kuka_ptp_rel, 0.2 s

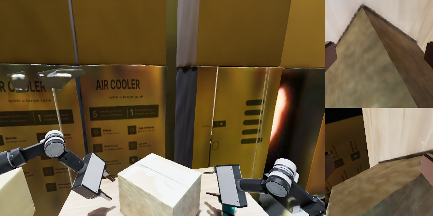R joints -41 62 51 -108 40 68 124, 714 -198 136, 71 47 -53, -57 -6 -82, 74. L joints 3 61 -13 -84 96 -67 35, 672 227 137, 36 -44 -82, 93 10 35, 74. Torso joints 492. Base. Camera 111 0 623, 97 1 -23, 1 -100 0

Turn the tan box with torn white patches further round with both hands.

R: PTP_REL {A1 0.84, A2 -0.26, A3 -0.11, A4 4.02, A5 4.77, A6 -3.39, A7 -5.56}
L: PTP_REL {A1 -0.20, A2 -0.30, A3 0.14, A4 -2.80, A5 1.62, A6 -0.56, A7 -5.98}
